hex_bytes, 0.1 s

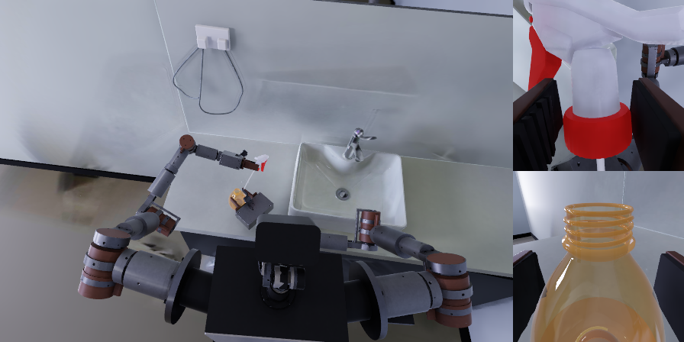R -56 1177 622, -69 8 72, 72 0 69, 61. L 15 1045 692, 96 19 -19, 2 -74 -67, 36. Camera 1272, 2 84 54, 100 -2 0

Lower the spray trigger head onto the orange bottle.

8008008008008008003D77F086879F77F86790FB93
